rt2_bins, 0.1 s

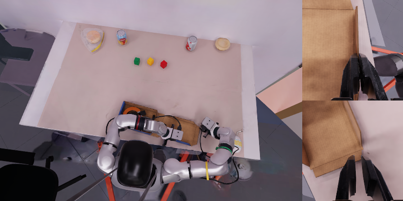R 253 -313 58, 32 51 -80, 86 -52 1, 11. L 174 -172 37, -15 -60 -79, -98 18 6, 2. Camera 2 -39 1057, 36 2 -93, 10 -99 2

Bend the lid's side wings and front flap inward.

0 123 118 125 136 129 119 255 128 128 128 128 128 128 255
